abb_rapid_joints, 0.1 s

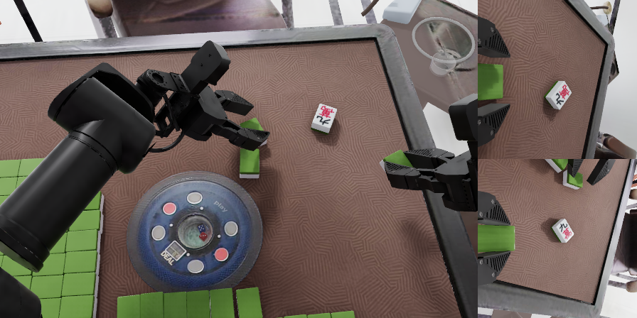R joints -47 -78 57 -120 -92 38 -20, 499 -263 94, 59 27 -76, 42 -91 0, 35. L joints -66 17 -66 -52 31 29 -44, 630 -34 45, 26 -67 -70, -93 -36 0, 62. Camera 161 28 752, 49 -3 -87, -7 -100 0
T_ROB_R: MoveAbsJ [-46.5,-78.2,56.7,-120.1,-92.2,38.1,-20.1], vmax, fine, tool0;
T_ROB_R: g_MoveTo 35.0;
T_ROB_L: MoveAbsJ [-65.7,16.7,-65.9,-52.1,31.0,29.1,-43.6], vmax, fine, tool0;
T_ROB_L: g_MoveTo 62.0;

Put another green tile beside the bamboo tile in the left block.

T_ROB_R: g_MoveTo 0.0;
T_ROB_L: MoveAbsJ [-65.2,15.8,-66.3,-49.8,30.3,27.4,-44.0], vmax, fine, tool0;
T_ROB_L: g_MoveTo 61.9;
